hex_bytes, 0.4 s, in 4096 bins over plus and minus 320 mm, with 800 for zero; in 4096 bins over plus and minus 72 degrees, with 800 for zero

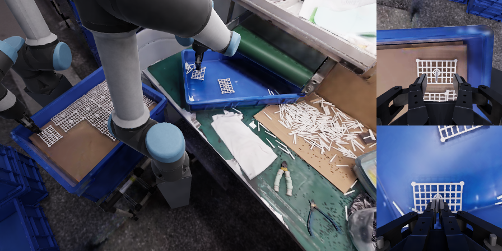R 58 651 718, 0 100 0, -16 0 -99, 4. L -614 650 365, -6 100 -2, -80 -3 60, 42. Camera 729, 1 87 50, 100 -1 0

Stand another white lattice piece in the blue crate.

7FF7FD78D800800800FEA85C81A7D3800800800812
